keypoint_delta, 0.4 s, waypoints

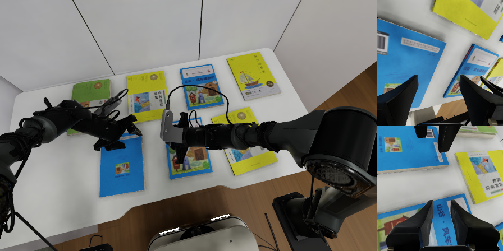R -67 594 212, -61 75 25, 9 -24 97, 29. L -201 586 206, 42 91 4, 79 -38 48, 69. Camera 664, 0 92 40, 100 0 0

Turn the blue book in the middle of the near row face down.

R565504518535510545569543483 L581513505517492456492502500
